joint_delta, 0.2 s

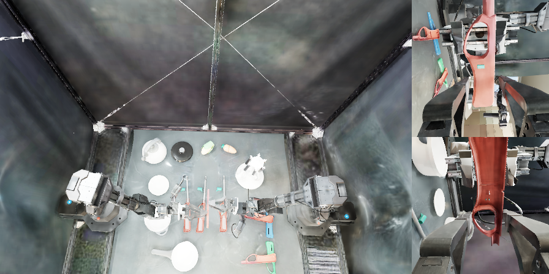R joints 1 11 53 1 -64 -90, 1 -2 172, 0 100 -1, 0 1 100, 38. L joints -10 7 56 -12 -62 -83, -40 20 175, 0 -100 -3, -1 -3 100, 37. Camera -206 45 1264, 42 -2 -91, 2 -100 3

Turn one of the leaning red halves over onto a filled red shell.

R500500500500500500494 L505507488502503503501
